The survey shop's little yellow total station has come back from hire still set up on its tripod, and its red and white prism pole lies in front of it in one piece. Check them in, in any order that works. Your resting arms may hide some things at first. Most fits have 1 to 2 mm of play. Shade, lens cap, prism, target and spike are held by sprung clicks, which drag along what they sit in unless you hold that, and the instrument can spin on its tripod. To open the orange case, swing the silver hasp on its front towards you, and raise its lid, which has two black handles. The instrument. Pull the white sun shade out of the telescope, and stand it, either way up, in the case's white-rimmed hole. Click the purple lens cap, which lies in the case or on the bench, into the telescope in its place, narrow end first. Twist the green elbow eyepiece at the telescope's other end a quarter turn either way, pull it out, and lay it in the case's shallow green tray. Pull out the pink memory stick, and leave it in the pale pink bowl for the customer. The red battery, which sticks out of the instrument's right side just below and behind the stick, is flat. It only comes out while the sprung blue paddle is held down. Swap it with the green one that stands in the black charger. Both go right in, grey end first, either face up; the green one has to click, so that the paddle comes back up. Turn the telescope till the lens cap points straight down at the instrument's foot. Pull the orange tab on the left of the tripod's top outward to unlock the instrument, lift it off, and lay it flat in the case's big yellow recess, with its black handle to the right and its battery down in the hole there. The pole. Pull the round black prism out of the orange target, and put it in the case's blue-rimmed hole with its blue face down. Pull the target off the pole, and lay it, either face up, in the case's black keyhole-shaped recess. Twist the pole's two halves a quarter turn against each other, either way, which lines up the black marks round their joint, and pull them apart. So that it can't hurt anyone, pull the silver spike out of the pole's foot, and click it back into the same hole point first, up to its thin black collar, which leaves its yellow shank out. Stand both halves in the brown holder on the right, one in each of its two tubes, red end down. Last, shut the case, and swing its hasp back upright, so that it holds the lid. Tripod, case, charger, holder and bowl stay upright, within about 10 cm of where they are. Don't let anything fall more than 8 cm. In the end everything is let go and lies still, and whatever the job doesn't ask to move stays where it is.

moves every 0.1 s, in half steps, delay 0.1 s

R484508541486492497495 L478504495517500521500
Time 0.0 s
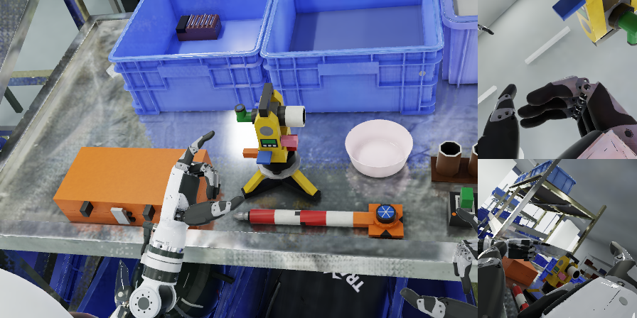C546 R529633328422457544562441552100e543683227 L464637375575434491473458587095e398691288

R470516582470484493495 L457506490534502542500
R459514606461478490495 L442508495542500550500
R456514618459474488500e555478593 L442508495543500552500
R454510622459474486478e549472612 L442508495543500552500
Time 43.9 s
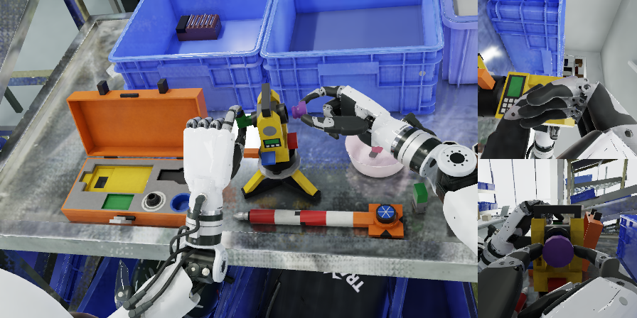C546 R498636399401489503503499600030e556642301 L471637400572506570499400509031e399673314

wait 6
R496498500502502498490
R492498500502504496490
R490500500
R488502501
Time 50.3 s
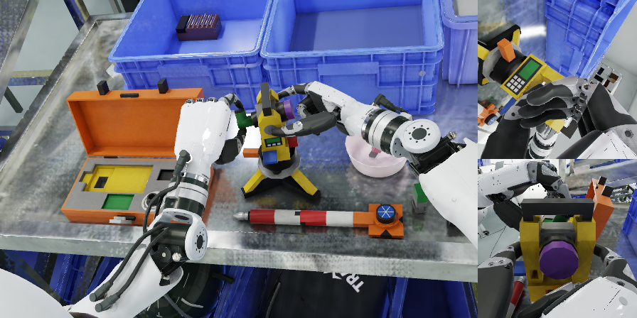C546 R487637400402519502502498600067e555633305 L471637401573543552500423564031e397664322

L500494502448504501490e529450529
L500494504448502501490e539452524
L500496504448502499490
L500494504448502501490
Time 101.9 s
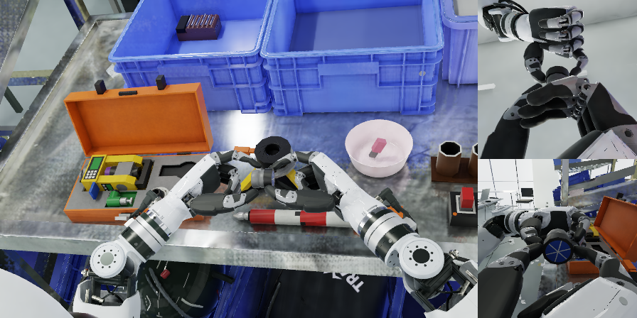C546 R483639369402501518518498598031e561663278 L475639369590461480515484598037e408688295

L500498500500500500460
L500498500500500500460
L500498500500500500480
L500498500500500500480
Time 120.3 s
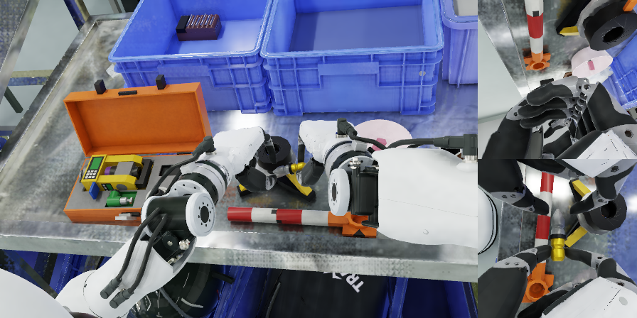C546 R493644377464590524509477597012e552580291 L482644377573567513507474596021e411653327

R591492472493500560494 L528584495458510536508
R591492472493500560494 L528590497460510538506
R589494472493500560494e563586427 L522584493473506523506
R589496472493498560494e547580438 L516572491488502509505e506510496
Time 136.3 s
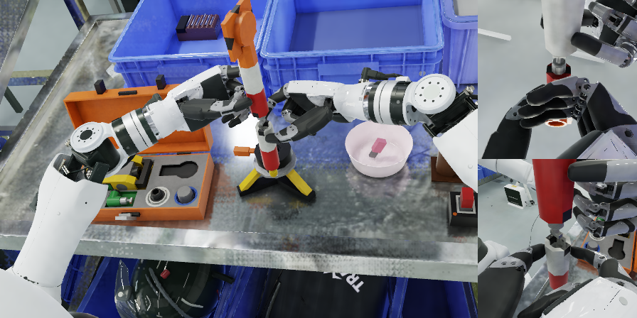C546 R483626381412538470467499594023e557619304 L479607380574446459549501587023e388649329

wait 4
R522506495
R546510492
R576512502500520500490
R591510512500536500490
R609508515498550500490
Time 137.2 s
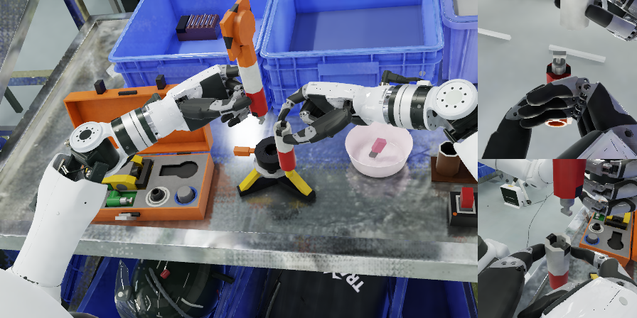C546 R492627381410538476474498597023e561620299 L479606380574446459549501587023e388649329

R617508520498560500490
R623508518498562500490
R621508516498562500490
R619510518498562500490
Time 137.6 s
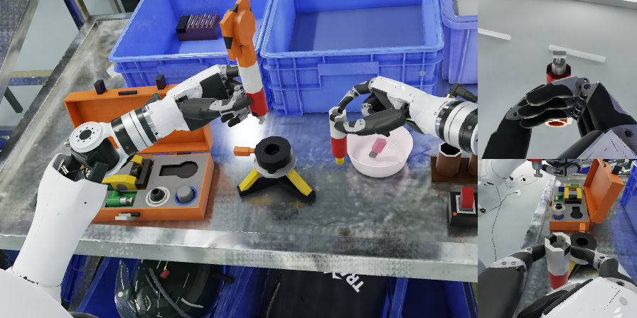C546 R513629385408537514514499599023e572620285 L479606380574446459549501587023e388649329

R617510518498562500490e524514449
R615510518498562500490e516516461
R611528517494560500490
R609524517496560500490
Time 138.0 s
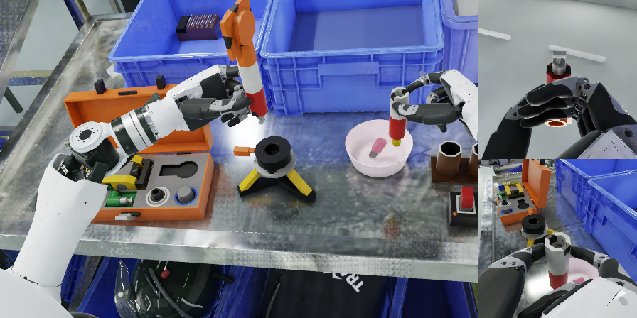C546 R535629390423537552556500583023e576621276 L479606380574446459549501587023e388649329

R607512519498560500490
R577532514498544500490
R545546510498526500490
R518538505498512500490
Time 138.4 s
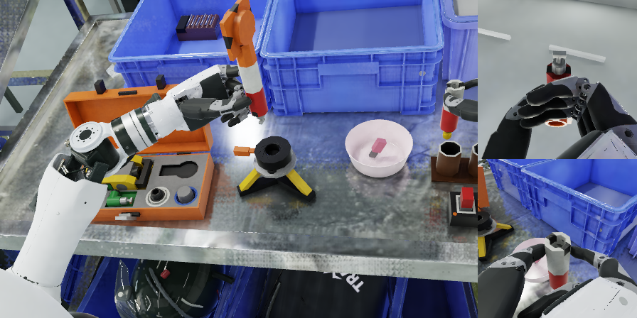C546 R554633394447537576582501557023e576623275 L479606380574446459549501587023e388649329

R506516502
hold
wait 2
R500506498
R502514498
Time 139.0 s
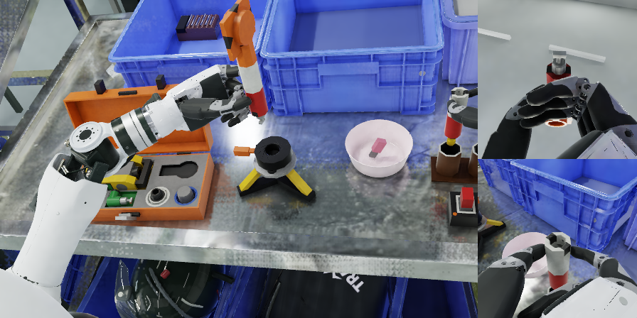C546 R555636394449538577584501555023e576624276 L479606380574446459549501587023e388649329

R502530498
R502542498
R502542498
R502534498
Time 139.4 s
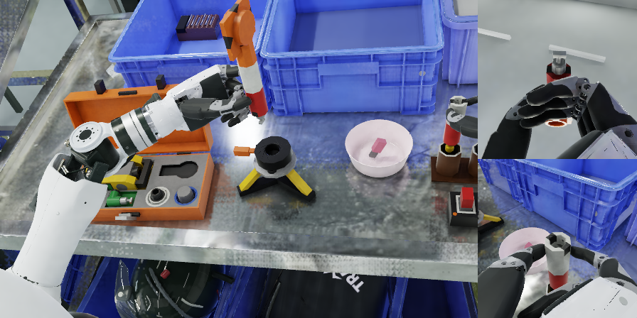C546 R556642394449538578584501555023e576626275 L479606380574446459549501587023e388649329

R500526500
R500524500
R500516500
R502510498
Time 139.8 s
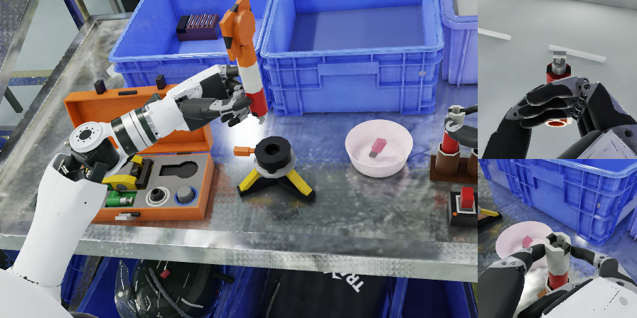C546 R555646394449538577584501555023e576627275 L479606380574446459549501587023e388649329

hold
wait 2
R502512500 L497528486
R502526500 L495558472500502500490
R500530500 L490592462498504502490
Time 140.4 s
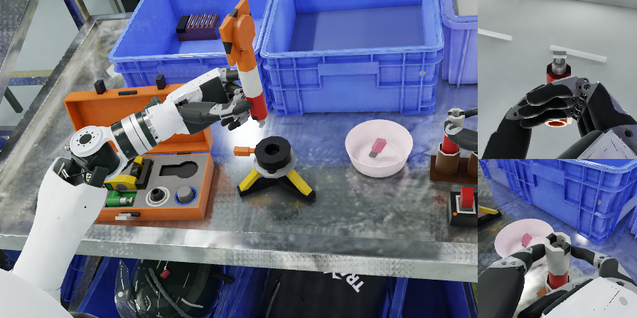C546 R556648394449537578584501555023e576628275 L479609378573446458550500587023e387652327

R500526500 L488608457496504502490
R500514500 L488612455496506502490
R500506500 L490612454496506504490
R498502500498500500520 L492592462
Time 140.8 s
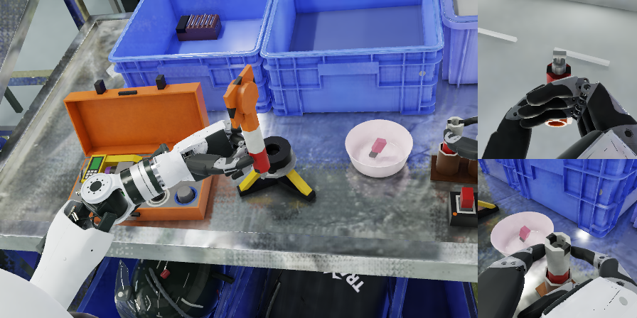C546 R556652394449538577584501555023e576629275 L477625371572446457552501585023e382662320

R498502500498500500520 L492574468
R500500500498500500516 L495540482
R500500500500500500505 L500518492
R511490481 L502504498
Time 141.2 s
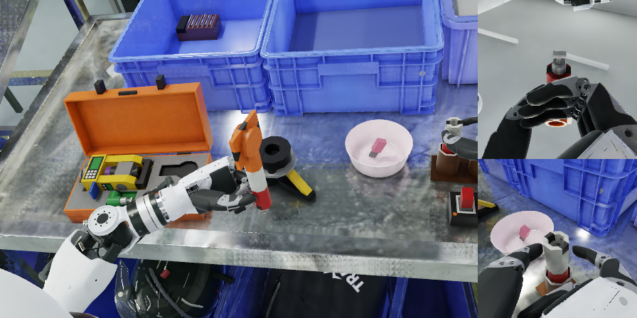C546 R556652394449538577584501554030e576629274 L475639365572446456553503585023e378669314

R522480465500498500500
R528450455500484502500
R524426451500472502500
R492412452506460502500
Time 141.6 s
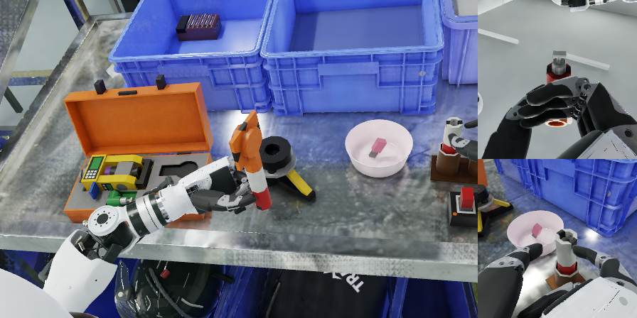C546 R556646388441538571578503563030e578625269 L475639365572447456553503585023e378669314

R458420456506450504500
R422438460504442504500
R406448465506444504500
R394456467504442506500
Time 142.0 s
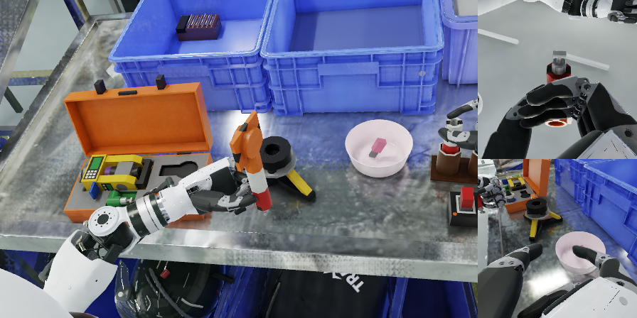C546 R545633379418534545549503587030e579621263 L475640365572447456553503585023e378669313

R388458469504440506500
R385460474506442506500
R379464474504442504500e477522571
R375482480504448504500e472528577
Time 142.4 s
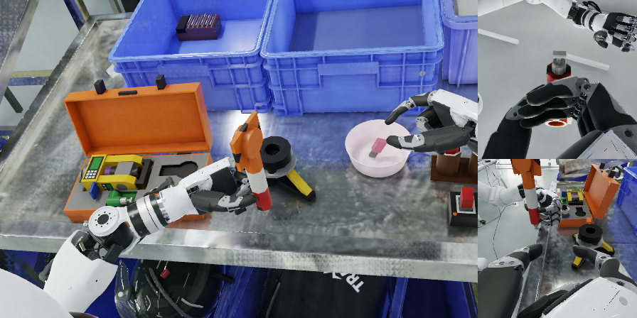C546 R523624372405530509509500600030e577622272 L475640365572447456553503585023e378670313

R369516486500454506500
R367530486498462504500
R369528488500468502500
R391528485500482502500
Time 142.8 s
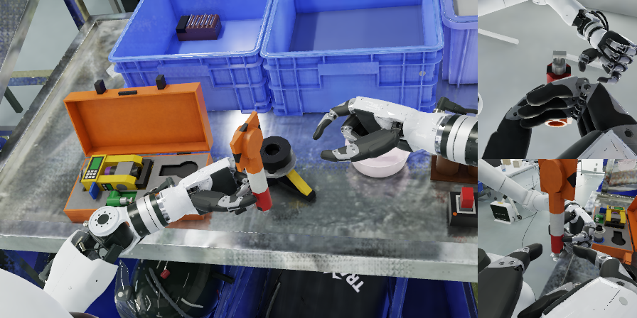C546 R502625369405528484483499598030e572626284 L475640365572447456553503585023e378670313

R411522482500492502500
R455516486
R484508495
hold
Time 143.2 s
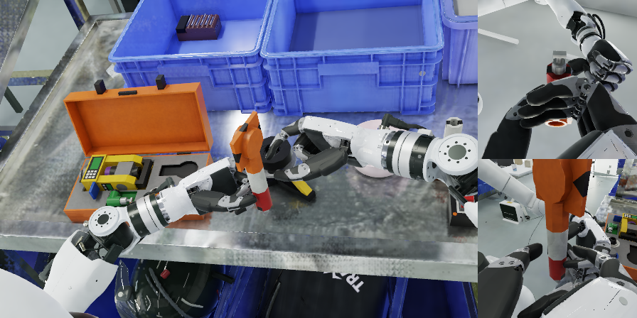C546 R485629366407527476474498597030e568629290 L475640365572447456553503585023e378670313

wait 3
R484506495
R467510490
R463510486
R469508487
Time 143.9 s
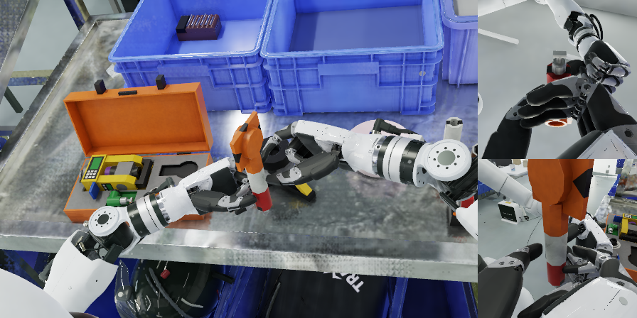C546 R482630366407527476475498597030e568630290 L475640365572447456553503585023e378670313

R484506493
R494504496
R498500500500500500466
R498500500502500500466
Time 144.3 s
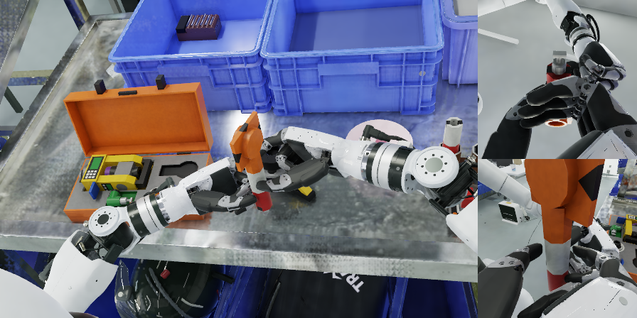C546 R479631364407527476475498597027e568631291 L475640365572447456553503585023e378670313

R500500498502500500483
R500500500500500500483
R500500498500498500483
hold
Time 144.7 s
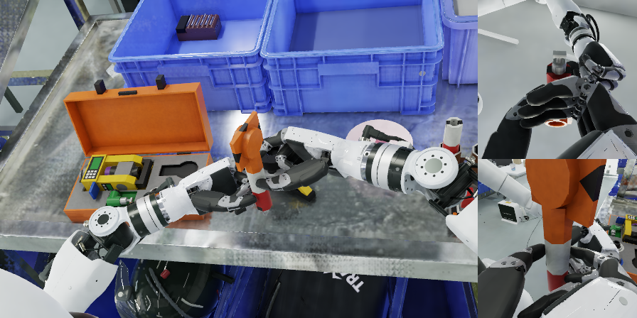C546 R479631365407527476475498597023e568631291 L475640365572447456553503585023e378670313

hold
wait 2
L500498500500502500521
L500498500500502500521
L500498500500500500516
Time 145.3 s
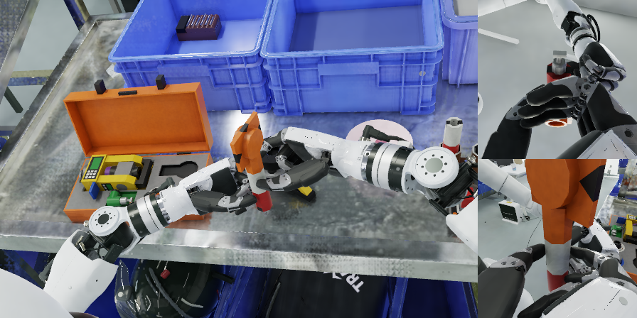C546 R479631364407527475474498597023e568631291 L475640365572447456554503584027e378669314

L500500500500500500505
hold
hold
hold
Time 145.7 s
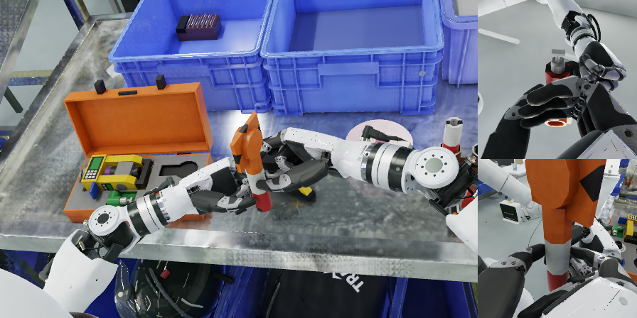C546 R479631364407527475474498596023e567631291 L475640365572447456554503584032e378669314

L479502513
L459502526
L445468531506496508518
L443432521513496513518
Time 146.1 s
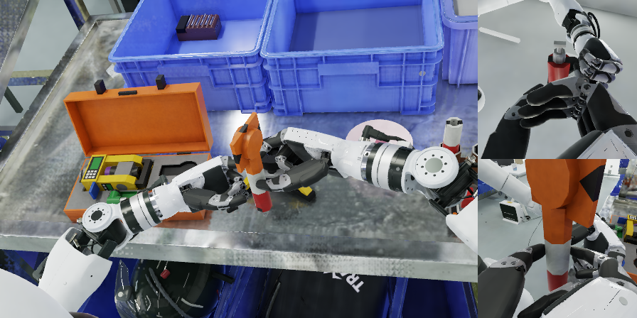C546 R479631364407527475474498596023e567631291 L472640366572446455555503584032e377668314

L464392510519496519530
L490376504521494523524
L516384497521496517521
L526408495517498513512
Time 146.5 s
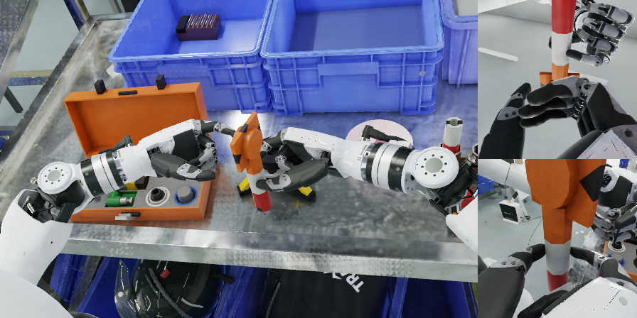C546 R479631364407527475474498596023e567631291 L466621369580463453551502586068e371654321

L520454495508500508507
L508480498
hold
hold
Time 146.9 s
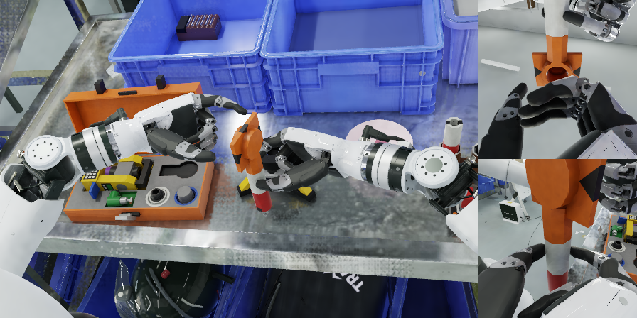C546 R479631364407527475474498596023e567631291 L469612368582469451551500586074e373647325

hold
L518502491
L533504478500496500500
L535506474
L527506481
L514504491
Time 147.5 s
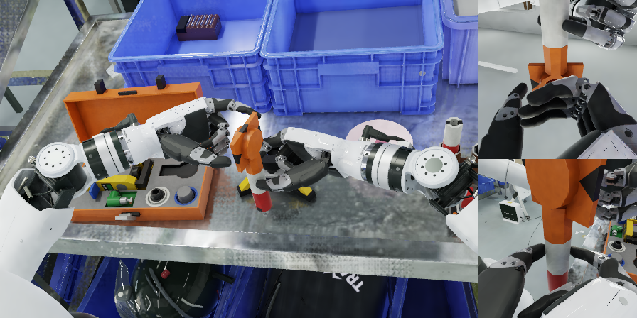C546 R479631364407527475474498596023e567631291 L474613365583469453549500587075e375649325

L506502494
L500502498500500500460
L500502498500500500460
L500502498500500500460
